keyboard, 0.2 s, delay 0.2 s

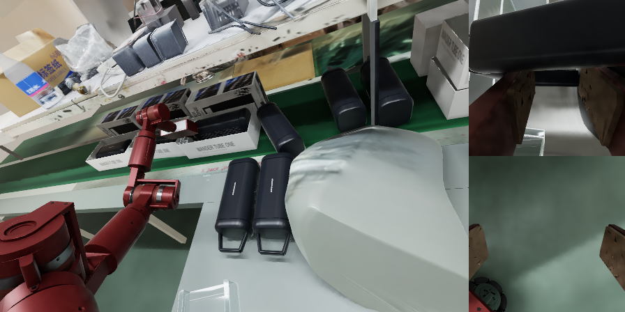R 415 859 -214, 23 93 28, 77 0 -64, 74. L -450 537 771, 11 85 51, 98 -1 -19, 27. Base. Head 46 56. Camera 628, -31 66 69, 91 42 0

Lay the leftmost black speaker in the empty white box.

L> f6 w2 z41
